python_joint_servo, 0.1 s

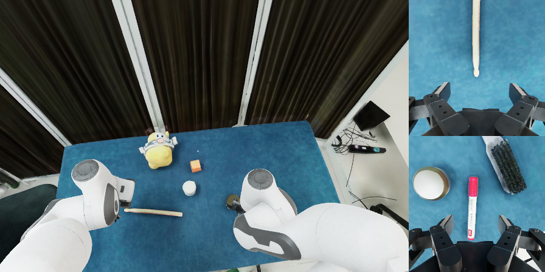R joints 39 -16 -30 -171 -18 150 9, 279 -178 87, -9 -3 -100, -45 -89 7, 66. L joints 11 -16 -5 -164 -2 148 62, 348 293 134, 0 0 -100, -99 15 0, 85. Camera 66 -2 1110, 49 -3 -87, -7 -100 -1
right.servo_j([0.681, -0.286, -0.516, -2.989, -0.312, 2.622, 0.150])
right.gripper.move(0.066)
left.servo_j([0.198, -0.288, -0.088, -2.870, -0.039, 2.583, 1.081])
left.gripper.move(0.085)

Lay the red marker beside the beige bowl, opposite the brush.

right.servo_j([0.699, -0.286, -0.491, -2.992, -0.286, 2.622, 0.214])
